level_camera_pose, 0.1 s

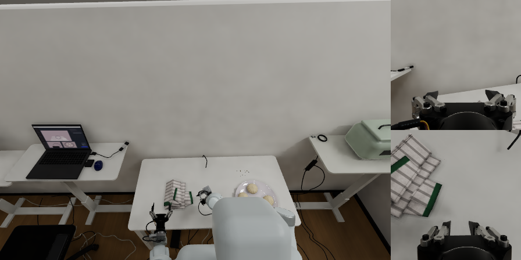R 35 1292 576, -20 87 44, 89 -3 46, 35. L -235 1148 490, -10 11 99, 98 16 8, 90. Camera 1356, -1 72 70, 100 2 0
R509823394480587544589497546035 L441787372490511599598516508090

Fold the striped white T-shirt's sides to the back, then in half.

R499824394484589542592497540034
